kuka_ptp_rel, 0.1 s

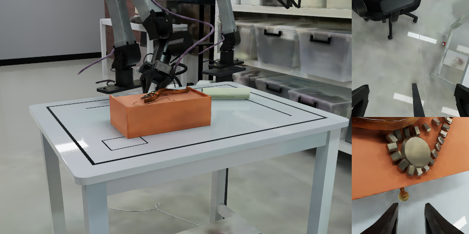R joints 6 75 25 -26 41 28, 217 -396 58, 26 -63 -73, -53 -73 44, 27. L joints 13 75 90 -78 6 12, 279 356 306, 46 0 -89, 0 -100 1, 90. Camera 1053 -1210 357, -64 71 -30, 74 67 0

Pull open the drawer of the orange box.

R: PTP_REL {A1 -0.96, A2 0.77, A3 -0.32, A4 1.70, A5 -0.40, A6 -1.22}
R: GRIP(27.3)
